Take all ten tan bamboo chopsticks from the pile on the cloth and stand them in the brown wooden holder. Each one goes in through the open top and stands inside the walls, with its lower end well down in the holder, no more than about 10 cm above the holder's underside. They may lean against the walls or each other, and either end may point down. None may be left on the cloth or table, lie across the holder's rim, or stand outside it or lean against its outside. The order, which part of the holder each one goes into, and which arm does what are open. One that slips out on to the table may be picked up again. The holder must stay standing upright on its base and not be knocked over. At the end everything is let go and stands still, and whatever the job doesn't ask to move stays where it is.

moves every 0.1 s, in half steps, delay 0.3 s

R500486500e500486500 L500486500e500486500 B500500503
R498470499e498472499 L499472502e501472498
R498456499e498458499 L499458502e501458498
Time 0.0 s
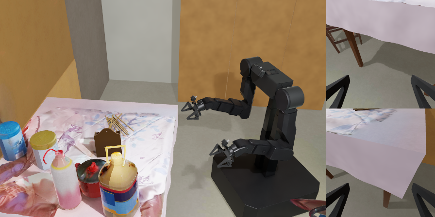C535 R536829711411535470469502595099e643843757 L572833603412538471469500595099e686843629

R498444499e498446499 L499446502e501446498
R498434499e498438499 L499436502e501438498
R498426499e498430499 L499430502e501430498
R500420500e500422500 L498420499e500422500
R496410499e500414500 L497410501e500414500
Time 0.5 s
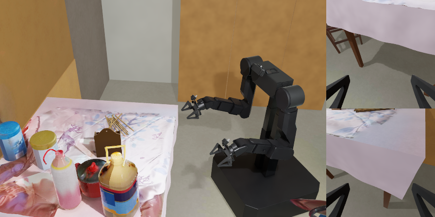C535 R536828710411535470468502595099e642842757 L572831603412538471469500595099e686842629

R494406500e500406500 L496404501498500506500e501406503
R494406500e504398501 L496406501e505398504
R496410501e509390503 L496408501e507390505
R496410501e513382505 L496408501e511382506
R496410499e517374506 L496406501e514374507
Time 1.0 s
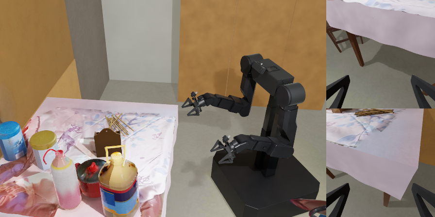C535 R536821711412537470469503595099e641838757 L573825603413540471468499595099e685837629

R496408499e519366507 L495406502497504503500e518366508
R496422499e525372507 L495420502496504505500e521374512
R496436501e530380506 L496436501498502506500e526380515
R496434501e532372507 L499438502e528372518
R497442503e532378507 L499444502e528378518
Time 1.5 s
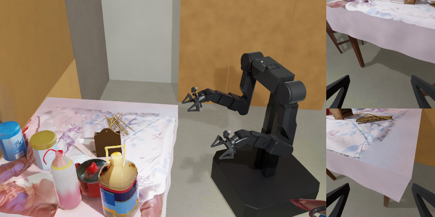C535 R536812711412536470469503595099e639834756 L573816602413539471468499595099e683834627

R496434501e532370507 L499436502e528370518
R497440503e532376507 L499442502e528376518
R496432501e532368507 L499432502e528368518
R496438501e532374507 L499440502e528374518
R496442501e532380507 L497444501e528380518
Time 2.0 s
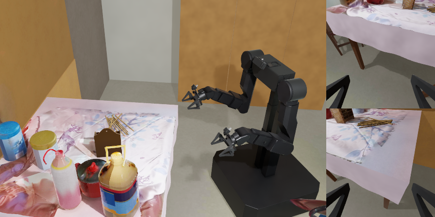C535 R536808710412536470469503595099e639830756 L572811603412539471468499595099e683830627

R496448501e532382507 L497448501e528384518
R497454501e532388507 L499456502e528390518
R497460501e530394506 L499462502e526396517
R499464502e530400506 L501470503e526402517
R499468502e530406506 L503472503e526408515
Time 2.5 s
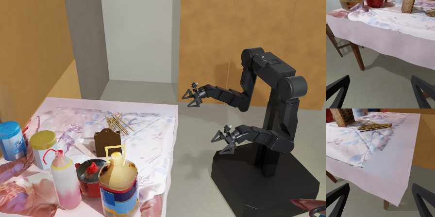C535 R536804710411535470469503595099e638827756 L572807602412537471468499595099e683826627

R501470503e528412505 L506476502e524412515
R501470503e524418504 L504474501e521418514
R501464503e520424503 L504472501e517424512
R499466502e518430502 L502468501e514430509
R499464502e515436501 L502466501e512436508
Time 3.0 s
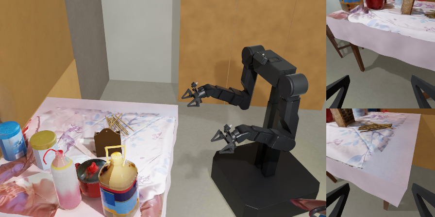C535 R535803710411535470469502595099e640823757 L572806602412537471468499595099e684822628

R499466502e513442500 L500466500e508442507
R500466500e511448499 L499466502e506448506
R500466500e507454498 L499466502e502454505
R501466498e505460498 L499466502e502460505
R501468498e503466497 L499470502e501466504
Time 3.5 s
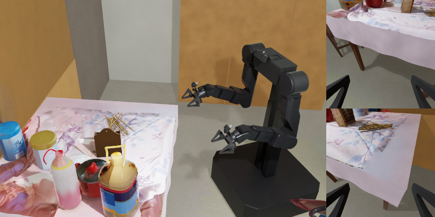C535 R536803710411535470468502595099e641819757 L572807602412538471469500595099e686819628

R501474498e503472497 L499476502e501472504
R501480498e503478497 L499482502e501478504
R501486498 L499488502
R500490500 L499490502
R500492500 L499492502
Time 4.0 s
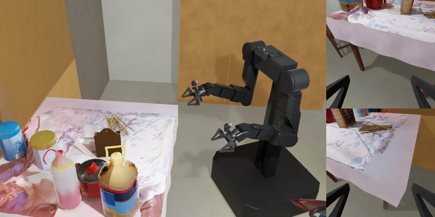C535 R536800710411535470468502595099e642815758 L572804603412538472469499595099e686815629

R501492498 L499492502
R499492497 L500492500
R499492497 L500492500
R500494500 L499494502
R500494500 L499494502
R500494500 L500494500
R501494498 L501494498
R501496498 L500494500
L500494500
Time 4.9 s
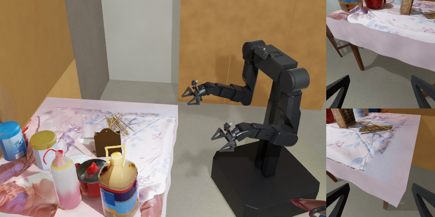C535 R536800710411535470468502595099e641815758 L572804603412538472469499595099e686814629

L500496500
L500496500
hold
R496484499503490491500
R494470498507482479500
R470446513516474478500
R453436520520466477500
R442454527528464474500
R440478526533462467500
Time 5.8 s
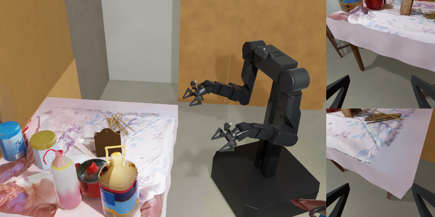C535 R538800708422549461458505591099e635813760 L572803603412538472469499595099e686814629

R438492525537462466500
R438498519539460467500e359380570
R440506520541462468500e362348581
R438514538552462472500
R441514537553462474500
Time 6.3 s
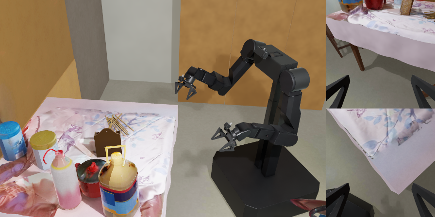C535 R529792708458577452427503568099e602797773 L572803603412538472469499595099e686814629

R441516530552464478500e389314502
R448518535550468484500
R451518544551474488500
R469518529536482489500e453402458
R479514518530486493500
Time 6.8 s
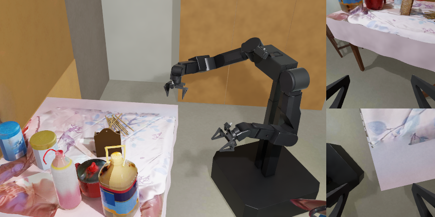C535 R519794709492597476405501533099e572759781 L572803603412538471469499595099e686814629

R489502509516494497500
R493498502
R496496505
R494494506
R494494506
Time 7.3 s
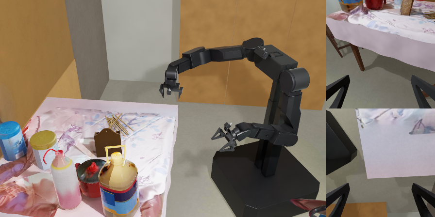C535 R514797713500600500402500518099e562741773 L572803603412538471469499595099e686814629

R494494506
R497492503
R497492503
R499496504
R499498504
hold
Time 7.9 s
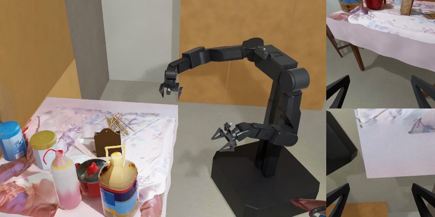C535 R513797713500600500402500518099e562741773 L572803603412538471469499595099e686814629

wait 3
B505501500
B510502499
B514503500
B518504500
B520505500
B520505500
B520505500
B520505500
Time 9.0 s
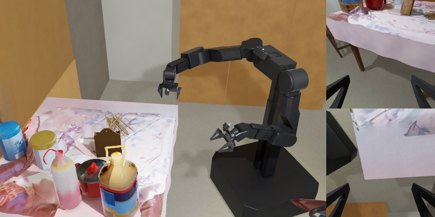C535 R511797712500600500402500519099e559740772 L570803602412538471469499595099e684814628

B520505500
B520505500
B520505500
B520505500
B520505500
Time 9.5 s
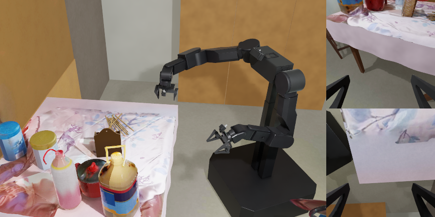C535 R505797709500600500402500519099e554740768 L565803598412538471469499595099e678814624

B520505500
B520505500
B520505500
B519505500
B519505500
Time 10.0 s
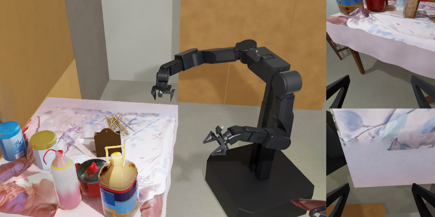C535 R500797705500600500402500519099e549740765 L559803595412538471469499595099e673814621

B519505500
B520505500
B520505500
B520505500
B520505500
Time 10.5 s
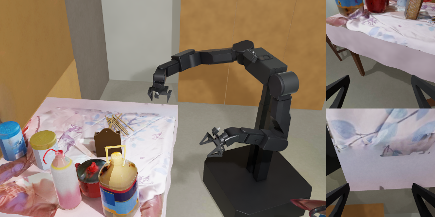C535 R495797702500600500402500519099e544740762 L554803592412538471469499595099e668814618

B520505500
B520505500
B520505500
B520505500
B520505500
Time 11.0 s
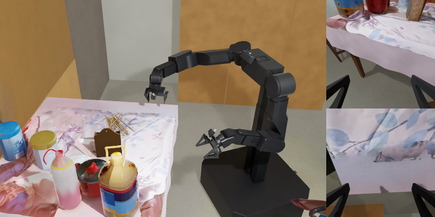C535 R490797699500600500402500519099e539740759 L549803589412538471469499595099e663814615

B520505500
B520505500
B520505500
B520505500
B520505500
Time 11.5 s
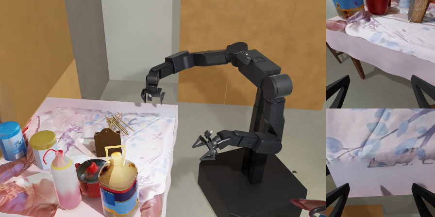C535 R485797696500600500402500519099e533740756 L544803585412538471469499595099e657814611

B519505500
B519505500
B519505500
B520505500
B520504500
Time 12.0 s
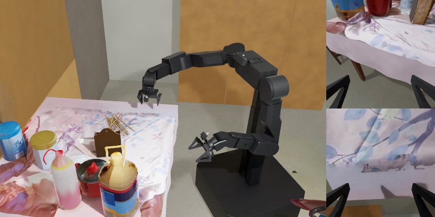C535 R479797693500600500402500519099e528740752 L539803582412538471469499595099e652814608

B520504500
B520505500
B520505500
B520505500
B520505500
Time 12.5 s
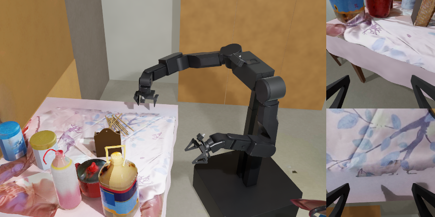C535 R474797690500600500402500519099e523740749 L533803579412538471469499595099e647814605

B520505500
B520505500
B520505500
B520505500
B520505500
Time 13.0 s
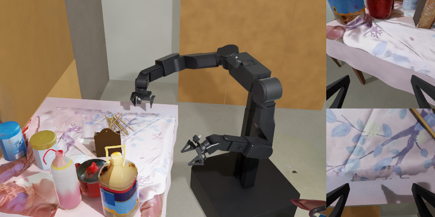C535 R469797686500600500402500519099e518740746 L528803576412538471469499595099e642814602

B520505500
B520505500
B519505500
B519505500
B519505500
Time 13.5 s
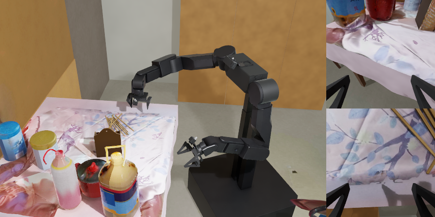C535 R464797683500600500402500519099e512740743 L523803573412538471469499595099e637814599

B520505500
B520505500
B520505500
B520505500
B520505500
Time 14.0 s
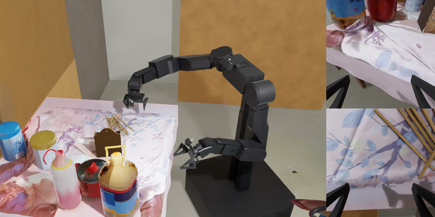C535 R459797680500600500402500519099e507740740 L518803570412538471469499595099e631814596

B520505500
B520505500
B520505500
B520505500
B520505500
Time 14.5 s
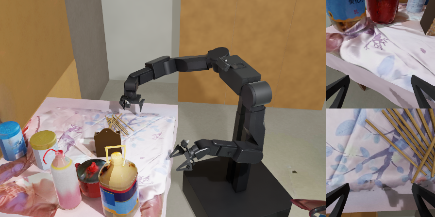C535 R453797677500600500402500519099e502740737 L513803566412538471469499595099e626814592

B520505500
B520505500
B520504500
B520504500
B520505500
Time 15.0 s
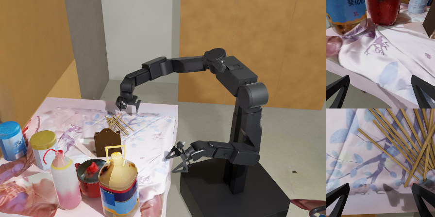C535 R448797674500600500402500519099e497740733 L507803563412538471469499595099e621814589

B520505500
B519505500
B519505500
B519505500
B520505500
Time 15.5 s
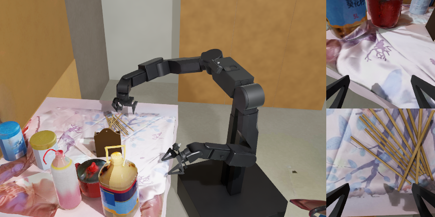C535 R443797671500600500402500519099e492740730 L502803560412538471469499595099e616814586

B520505500
B520505500
B520505500
B520505500
B520505500
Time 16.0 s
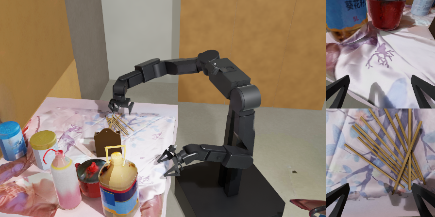C535 R438797667500600500402500519099e486740727 L497803557412538471469499595099e611814583

B520505500
B520505500
B520505500
B520505500
B520505500
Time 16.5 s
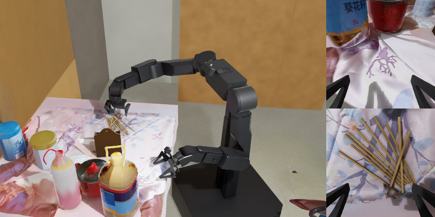C535 R433797665500600500402500519099e482740724 L492803554412538471469499595099e606814580

B520505500
B520505500
B520505500
B520505500
B519505500
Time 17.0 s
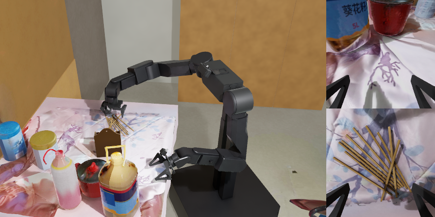C535 R427797661500600500402500519099e476740721 L486803550412538471469499595099e600814576

B519505500
B519505500
B520504500
B520504500
B520504500
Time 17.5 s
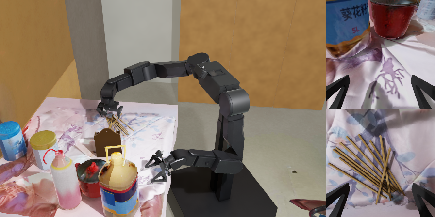C535 R422797658500600500402500519099e471740717 L481803547412538471469499595099e595814573

B515504500
B510503500
B506502500
hold
hold
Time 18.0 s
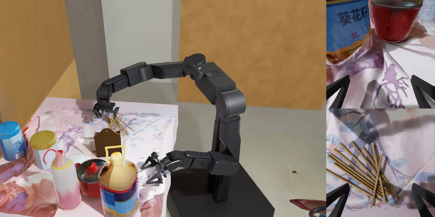C535 R417797655500600500402500519099e466740715 L476803544412538471469499595099e590814571

hold
hold
R508516496498500499460
R515534493498500499460
R516568497502500501460
R522598499503498497464e498514487
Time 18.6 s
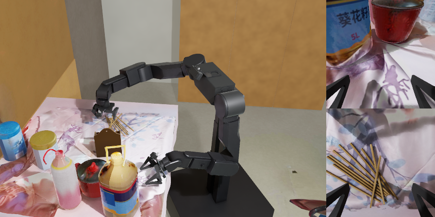C535 R416797654500600499402500519092e465741714 L476803544412538471469499595099e589814570

R522592499503500492480e494504481
R510564508506500496493
R500532494
R506524489
R511520487
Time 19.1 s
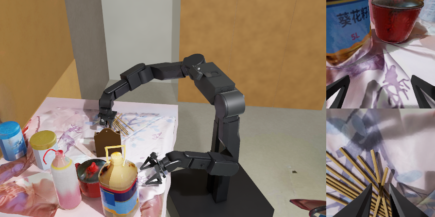C535 R419812654501600500402501519027e465743713 L476803544412538471469499595099e589814570

R512518489e494496485
R510516491e494494487
R506508494
R501500490
R504500489
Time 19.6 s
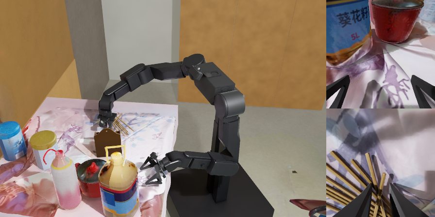C535 R418816655500600499402500520027e465743712 L476803544412538471469499595099e589814570

R504500489
R503500492
R501500496
hold
hold
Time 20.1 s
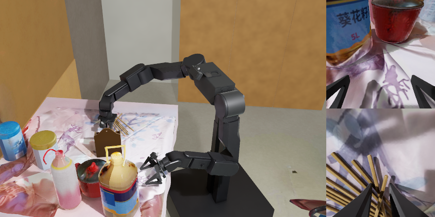C535 R419816654500600499402501520027e464743711 L476803544412538471469499595099e589814570

hold
hold
R502500501502500501473
R502498501502500501473
R503500499500498500486
hold
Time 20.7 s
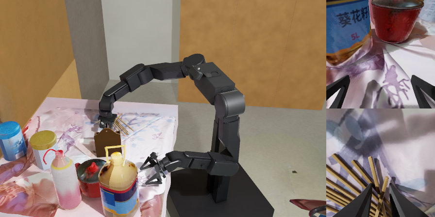C535 R419816653500600499402501520020e464743711 L476803544412538471469499595099e589814570

hold
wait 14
R500472500
R500448500
R498400489486500504497
R488360487474502508497
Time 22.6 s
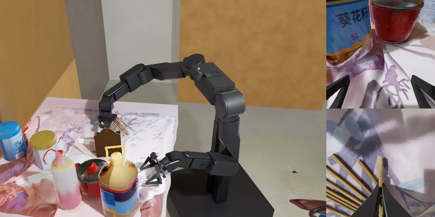C535 R419816654500600500402500519004e464742711 L476803544412538471469499595099e589814570

R483336483460504512497e515424560
R483330471450502515497e518428557
R488336462448500516497
R494346449440500513497
R494354443436500514497
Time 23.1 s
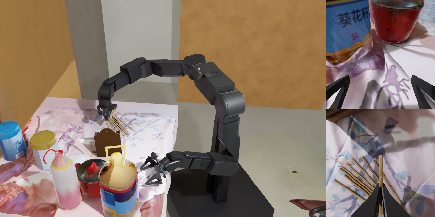C535 R419791647498598480402502519004e466734717 L476803544412538471469499595099e589814570

R491354442433502515497
R489364439435502516497
R493376436436502514497
R494394426435500511497e495542483
R501414411435496511497e485558463
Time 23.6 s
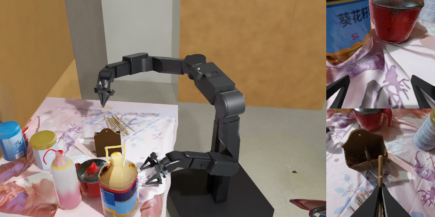C535 R417757630489572431401501517004e468729724 L476803544412538471469499595099e589814570

R505434400440496507497
R500442409447498507497
R493458430458500505497
R487482445470500500497
R488496475485502499497
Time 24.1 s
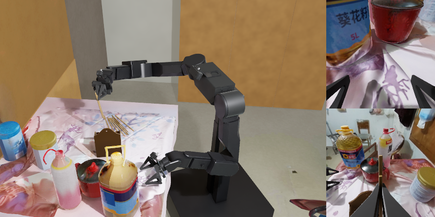C535 R417733609483522404401499517004e466738718 L475803544412538472469499595099e589814570

R488496498495504496497e499516489
R488492511e502510501
R494492506
R497494503
R497496503
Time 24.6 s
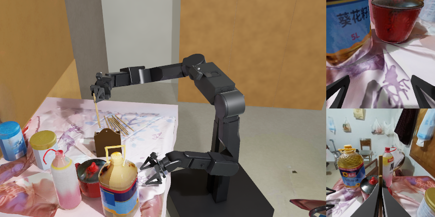C535 R416729599484505401401499516004e464743709 L475803544412538471469499595099e589814570

R497496501
R497496501
R498496499
R497498501
hold
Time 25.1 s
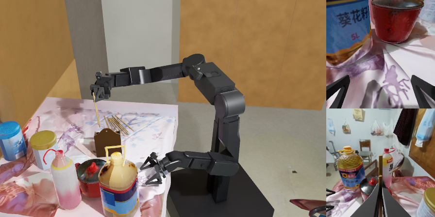C535 R416729599483504402401500517004e464745709 L476803544412538471469499595099e589814570

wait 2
R500522500
R500546500
R498588499
R498608499
R500620500
R501624496
R501608496e513546486
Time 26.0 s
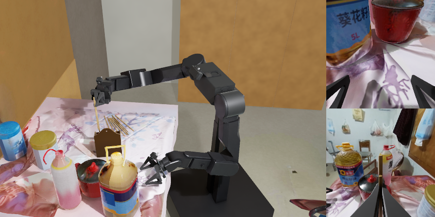C535 R415739600482502402402499517004e466749709 L476803544412538471469499595099e589814570

R501592496e512540485
R499556497
R495530502
R495510502
hold
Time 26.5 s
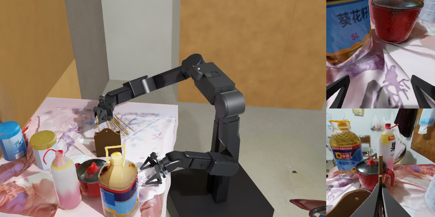C535 R416765599483504402401501517004e469760707 L476803544412538471469499595099e589814570

hold
R503498497
R503498497
hold
R503496499
R503496499
R503496499
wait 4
R504496508499498502540
R505496517500498500540
R507496553502500501540
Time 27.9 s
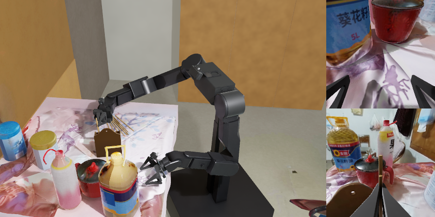C535 R415768599482504402402501518004e469761707 L476803544412538471469499595099e589814570

R512496587500502500540
R519510634507504498540
R531514655511500498538
R540516645532488499521
R540520626549480498508e530438583
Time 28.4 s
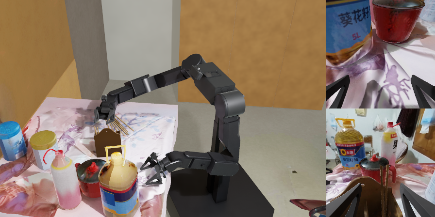C535 R419767607486504401401500514069e472760714 L476803543412538471469499595099e589814570

R535516595552476501500e511436548
R528512578552476503500
R522518565553476506500
R516524563554480508500
R514530558554480508500
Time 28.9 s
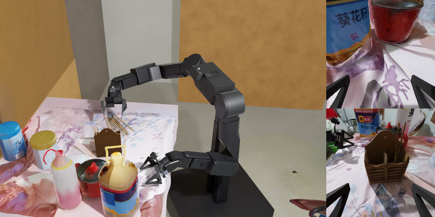C535 R432776637504540408400501496098e479750735 L475803544412538472469499595099e589814570

R518530553554476510500
R513530541552476514500
R516534529549476517500
R522538510548472519500
R525542500548468519500
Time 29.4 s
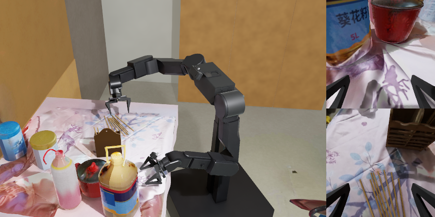C535 R438785651516580443404500473098e475738733 L475803544412538472469499595099e589814570

R518544491543470521500
R512546489539474522500
R510540482527480514500
R505536479519486511500
R499520489511494506500
